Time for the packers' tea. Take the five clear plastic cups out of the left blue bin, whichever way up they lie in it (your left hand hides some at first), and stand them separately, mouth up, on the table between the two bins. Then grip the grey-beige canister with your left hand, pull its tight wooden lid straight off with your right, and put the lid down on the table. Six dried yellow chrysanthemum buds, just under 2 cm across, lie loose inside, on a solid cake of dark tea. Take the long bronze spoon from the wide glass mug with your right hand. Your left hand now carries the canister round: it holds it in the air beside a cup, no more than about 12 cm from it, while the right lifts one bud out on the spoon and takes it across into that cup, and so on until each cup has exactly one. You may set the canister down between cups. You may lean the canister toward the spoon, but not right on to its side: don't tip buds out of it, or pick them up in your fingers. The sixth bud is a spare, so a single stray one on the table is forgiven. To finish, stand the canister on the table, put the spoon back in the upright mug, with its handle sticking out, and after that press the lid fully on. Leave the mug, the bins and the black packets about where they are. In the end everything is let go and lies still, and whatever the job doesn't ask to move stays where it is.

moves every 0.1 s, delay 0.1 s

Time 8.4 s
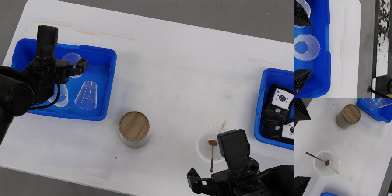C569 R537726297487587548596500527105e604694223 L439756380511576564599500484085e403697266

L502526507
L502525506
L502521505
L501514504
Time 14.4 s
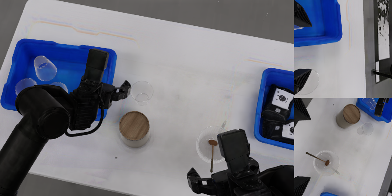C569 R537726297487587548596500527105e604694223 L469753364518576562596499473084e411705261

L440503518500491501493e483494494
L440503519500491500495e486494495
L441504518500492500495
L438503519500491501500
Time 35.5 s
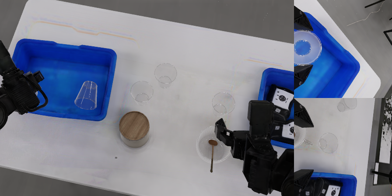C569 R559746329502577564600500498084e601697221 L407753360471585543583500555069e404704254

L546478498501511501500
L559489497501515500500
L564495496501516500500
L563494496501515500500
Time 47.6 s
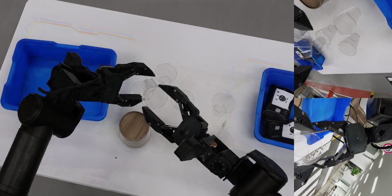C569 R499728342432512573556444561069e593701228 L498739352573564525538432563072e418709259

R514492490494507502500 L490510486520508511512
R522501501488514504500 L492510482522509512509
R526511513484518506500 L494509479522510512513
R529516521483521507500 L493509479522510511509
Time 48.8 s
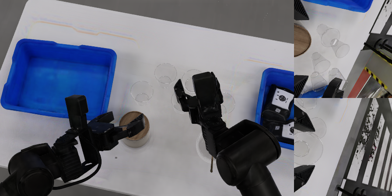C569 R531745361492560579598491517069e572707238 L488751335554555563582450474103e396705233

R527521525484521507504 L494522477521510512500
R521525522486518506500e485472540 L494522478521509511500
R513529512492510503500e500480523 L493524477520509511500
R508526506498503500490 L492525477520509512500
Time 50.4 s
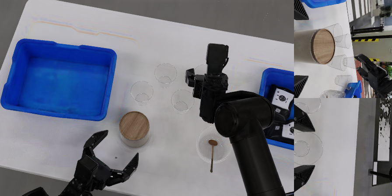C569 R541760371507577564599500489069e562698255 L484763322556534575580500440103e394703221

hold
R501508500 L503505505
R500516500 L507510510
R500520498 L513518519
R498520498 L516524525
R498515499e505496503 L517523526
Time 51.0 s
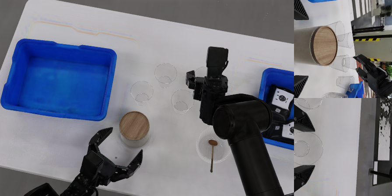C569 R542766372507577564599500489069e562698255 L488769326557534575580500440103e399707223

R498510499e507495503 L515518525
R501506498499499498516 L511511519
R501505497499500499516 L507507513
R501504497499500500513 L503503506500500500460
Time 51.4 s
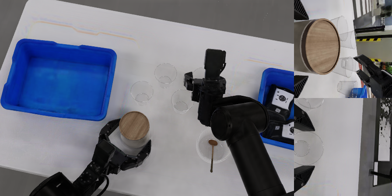C569 R541768372507577564599500489075e563696256 L493776334556534575580500440103e408713229

R500501499500500500505 L502500503500500500460
L500499502500500500460
L500499501500500500460
L500499501500500500460
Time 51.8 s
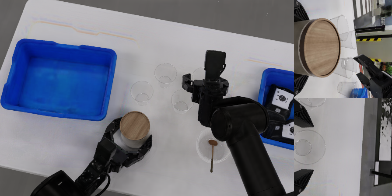C569 R541769371507577564599500489084e563697255 L493776335556534575580500440089e410713230

L500499501500500500460
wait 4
R500489497
R499478494
R494464490502497501500
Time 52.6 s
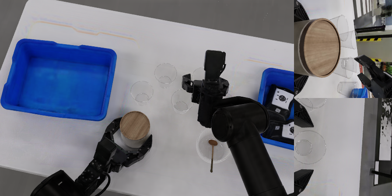C569 R541766370508577563599499489084e565697254 L493776335556534575580500440089e409713230

R490457485503495502500
R477467478506487503500e531507477
R465480473510480504500e536507471
R459495466511476503508
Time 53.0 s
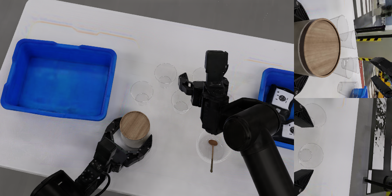C569 R534751364496572569600504502084e574700248 L493776335556534575580500440089e409713230

R454498464511474504508
R453498463512474504510
R455497463512474504506
R454499462511474504507
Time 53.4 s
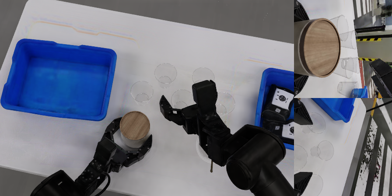C569 R516748350465558574592507539093e586701236 L493776335556534575580500440089e409713230

R455498464511474504505
R454498464511474505507
R455498464512474505505e500504490
R466501471509480503505e496506494
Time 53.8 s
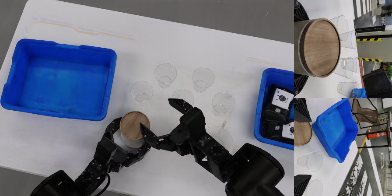C569 R497745336434541563570503571100e592701230 L493776335556534575580500440089e409713230

R475503479506486502500
R486500490503493501500
R496502497
hold
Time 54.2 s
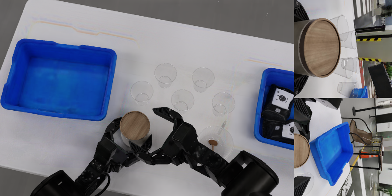C569 R489746328423535553557499582104e590703229 L493776335556534575580500440089e409713230

hold
R498506503
R497512505
R493521507
R492527509
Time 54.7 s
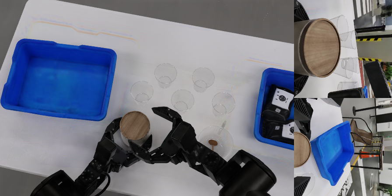C569 R488749329423535554557499582104e588703230 L493776335556534575580500440089e409713230

R492525508499500500496
R494520506
R495512504500500500495
R497507502
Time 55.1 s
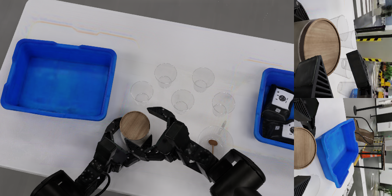C569 R485757332423535554557499582102e582706232 L493776335556534575580500440089e409713230

R498503501
hold
R499500500500500500460
R500500500500500500460
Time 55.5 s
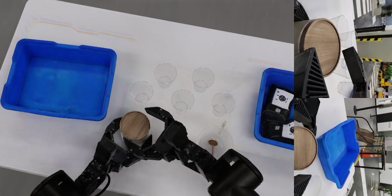C569 R485758333423535554557499582097e581706233 L493776335556534575580500440089e409713230

R500500500500500500460
R500501500500500500460
R500501500500500500460
R500500500500500500460
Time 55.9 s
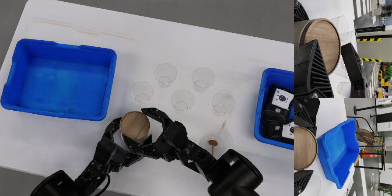C569 R485758333423535554557499582086e581706233 L493776336556534575580500440089e409713230

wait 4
R500497500
R500494500
R500484500
R499473500
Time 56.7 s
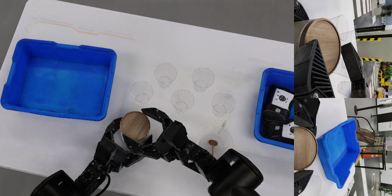C569 R485758332424536554557500582086e582706232 L494776335557534575580500440089e409713230

R502471488 L497502501
R504472476502499502490 L495506502
R514498457 L498500501
R518509446
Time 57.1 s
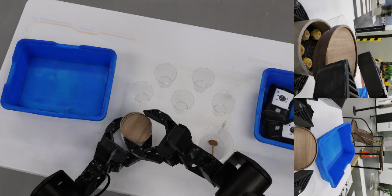C569 R487749326423535554557499582086e589704228 L493776335556534575580500440089e409713230

R519517441
R518517442e519494454
R514524454e508499463
R511531465
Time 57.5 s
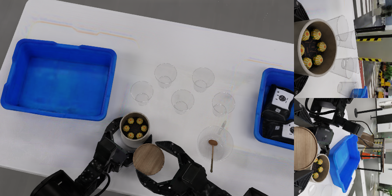C569 R495755305423535554557498582086e598702213 L493776336556534575580500440089e409713230

R507540481
R503548490
R500541497
R499533498
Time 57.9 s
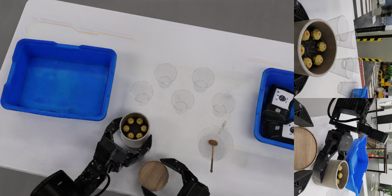C569 R498770298423535554557499582086e595705208 L493776335556534575580500440089e409713230

R500520500
R499512499
R499505500500500501520
R499501500500500501520
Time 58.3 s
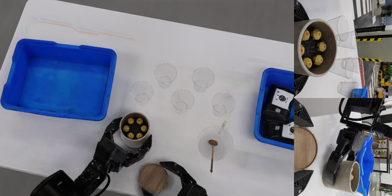C569 R498778298423535554557499582086e590708209 L493776335556534575580500440089e409713230

R500501499500500500517
R500500499500500500509
hold
hold
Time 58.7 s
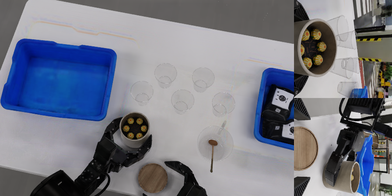C569 R498778298423535554557499582105e590708208 L493776335556534575580500440089e409713230

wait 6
R504495500497504504500 L501491500
R508490499495508507500 L500482500
R514484497492514512500 L501465502
R518478496489519516500 L500454502
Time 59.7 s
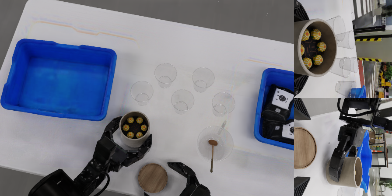C569 R500775298425532558564508577105e591707205 L493772335556535575580500440089e406712230

R519477494488520517500 L501452506504501501490
R519477494489520517500 L500458509506502503490
R519478494489520518490 L498470515508503507490
R518478494488520518490 L496475521511504509490
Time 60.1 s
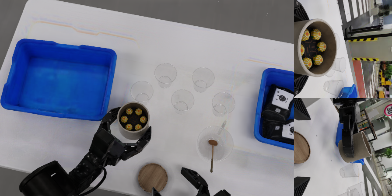C569 R508766297438527574577537552104e594705194 L492756337556534576579506439089e399708231

R518479494488520518481 L494481526514505511490
R518479495489520518486e495495471 L494487527514506512490
R519481494489520517480e493495472 L493490528514506512490
R519480495489521518486 L492489529515506512490e501497517
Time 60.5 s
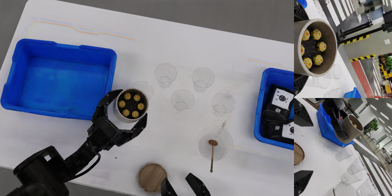C569 R517758296455528585575563519085e594703184 L490749347557529577571530436089e397705238

R518482495489520518481 L492490529515506512490e502497517
R518485495489520518486 L492490530514505512490
R519488495489521518483 L492489530514505512490
R518490495489521518488 L492489529514505512490
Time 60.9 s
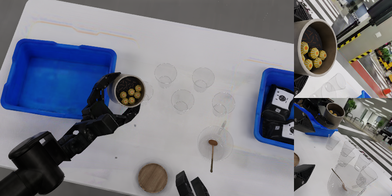C569 R525752294473535590558580486064e591701175 L487745358559524577558555439089e397703246

R518493496489520518485 L491490529515505513490
R518495496489520518490 L491490529515505513490
R519496496489521518487e473505485 L491490530514505512490
R519497496489521518491e469507486 L491489530514505512490
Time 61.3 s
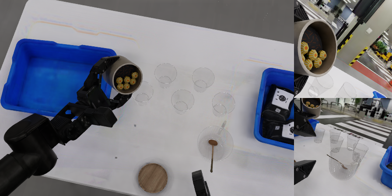C569 R533750292490547588529586458048e584702169 L484741368561520577540575448089e397700254

R520498497489521518487 L492491525511503510490
R520498497490521518491 L493494519508502507490
R516497498492517514491 L496497510504501503490
R512497499494513510495 L497499505
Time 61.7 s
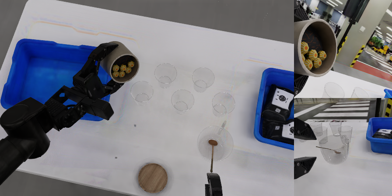C569 R540750291501561580494580440035e573705165 L482738376563517576527586457089e399698260

R506497501498507505500 L498499502
R502498502 L498499502
L498499502
L498499503
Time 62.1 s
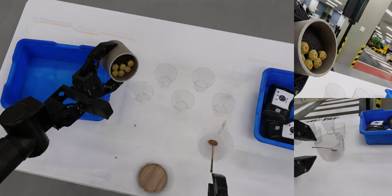C569 R542750290504564577484576438031e569707165 L481738376563517576527586458089e399698260

L499499502
L499499502
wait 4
R499503505499502498500
R498507511498505495500
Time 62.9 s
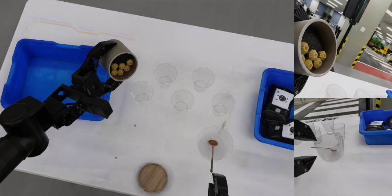C569 R543750291505564577484577438031e567707166 L481738377563517576527586458089e399698260

R495513520498507494500
R494518525498508494500
R498519525499505496500e489516534
R501518523e508511530
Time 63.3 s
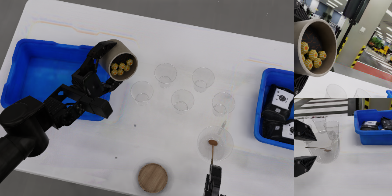C569 R542756298518565574484576437031e556713174 L481738377563517576527586458089e399698260

R505512518
R503508513
R501504506500499500469
R500500503500499500469e507501506
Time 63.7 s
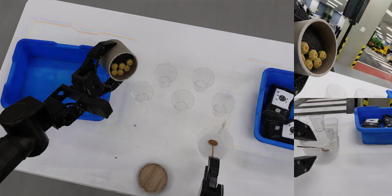C569 R543761304519565574484576437027e558716182 L481738377563517576527586458089e399698260

R500499501500500500478e506501504
hold
hold
hold
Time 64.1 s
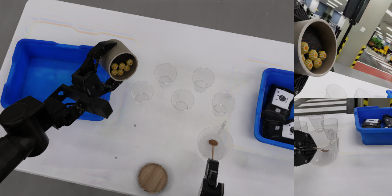C569 R543761305519565574484576437003e559716183 L481738377563517576527586458089e399698260

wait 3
R499492499
R499485497
R499469495
R498459492e510499502
R497452493e510500504
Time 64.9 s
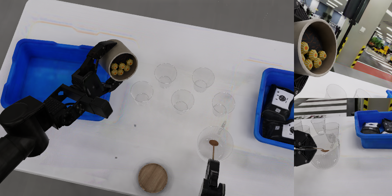C569 R542753303519565573484576436003e560716183 L481738377563517576527586458089e399698260

R497451494
R498462496
R498475497
R498488499
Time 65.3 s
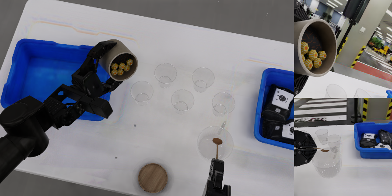C569 R542737300519565574484576437003e562716184 L481738377563517576527586458089e399698260

R499495501e503500503
Re504500503
hold
hold
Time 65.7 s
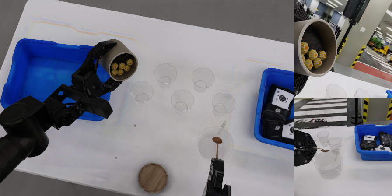C569 R541734300518565574484576437003e562716185 L481738377563517576527586458089e399698260

hold
R493496507500495500499
R485491514499491499499
R473481527499483499499
R462475537498478500499
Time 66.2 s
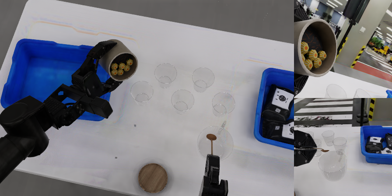C569 R536733303511567574491575434003e564717190 L481738377563517576527586458089e399698260

R462470542499476499499
R462468543500477499499
R463469542500477499499
R462470543500476499499
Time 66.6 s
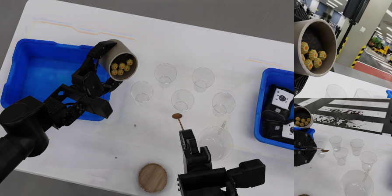C569 R518724317486570570514572432003e569716210 L481738377563517576527586458089e399698260

R464470543499477499499
R465471542499478499499
R471479539500485500499e510473556
R478488536501491500499e509474545
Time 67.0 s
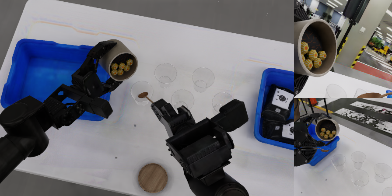C569 R501715331464572560536570438003e570710233 L481738377563517576527586458089e399698260

R487497524501496498499
R492499516
R494500507e503492510
R497500502e506493507
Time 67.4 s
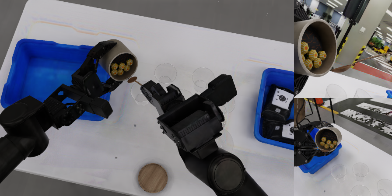C569 R496713340461572558539570440003e571704244 L481738377563517576527586458089e399698260

hold
hold
hold
hold
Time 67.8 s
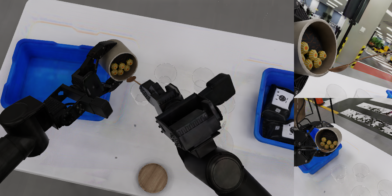C569 R496714340462572558540570440003e573703244 L481738377563517576527586458089e399698260

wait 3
R499503503505500503499
R497506506510500506499
R497513506505500504499
R495512508e501497503
R494507509e501493510
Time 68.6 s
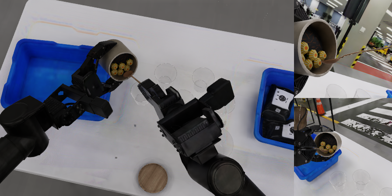C569 R494716343457564564535577447003e574705241 L481738377563517576527586458089e399698260

R495505508
R497505508501500500499
R495503508
R495501506503500501499
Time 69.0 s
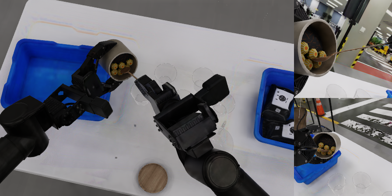C569 R492717346457563565535577447003e574703244 L481738377563517576527586458089e399698260

R496499505504500502499e505497501
R498501501507500504499e510501492
R501501499511500506499
R503512493516500510499
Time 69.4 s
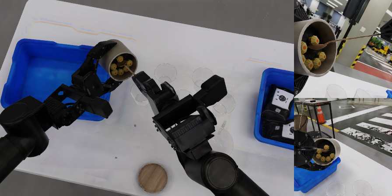C569 R491716349454554570530584455003e576703242 L481738377563517576527586458089e399698260

R505521489521499513499
R506530488522500514499
R505531491522500514499 L501502498
R502529495519500512499 L501502498
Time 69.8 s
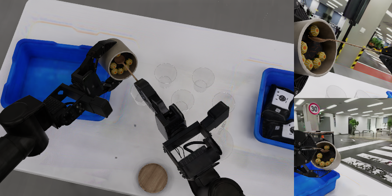C569 R492721346446519582511598484003e579709228 L481737377563516576528587458089e399698260

R500525498517500510499 L501502498
R497516501512500507499 L500502499
R497509503507500505499
R499500500502500502499
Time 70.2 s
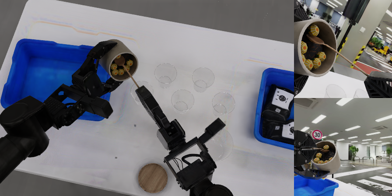C569 R492728346445493583497600506003e576712224 L481737377563517576528586458089e399698260

R502497495498500499499
R507494488497500498499
R511494483497500498499
R513497478496500498499
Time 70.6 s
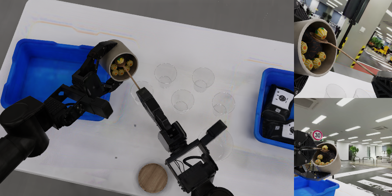C569 R494727343445495583498600505003e578712222 L481738377563517576528586458089e399698260

R514498476496500498499
R512499481497500498499
R509499486497500498499
R505499493
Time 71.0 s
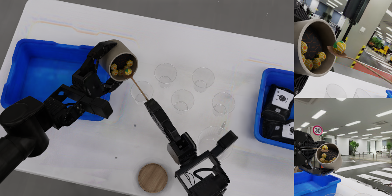C569 R499726335444501583501600500003e584710215 L481738377563517576528586458089e399698260

R502499497
hold
hold
hold
